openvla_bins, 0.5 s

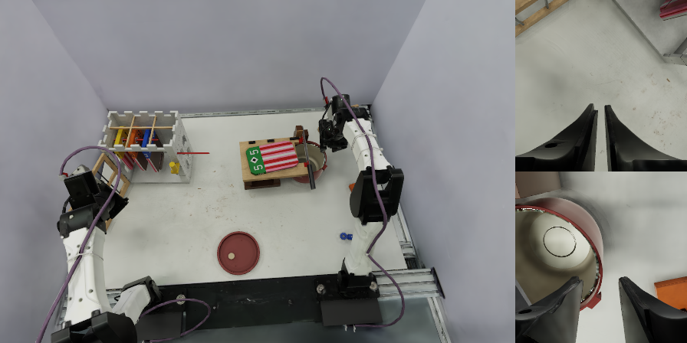R 257 -86 1031, -2 12 99, 100 -1 3, 33. L -415 92 861, -25 -15 96, 69 -72 7, 6. Camera 995, -1 -49 -87

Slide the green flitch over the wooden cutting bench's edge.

104 103 95 139 130 130 98 168 131 132 155 140 110 32
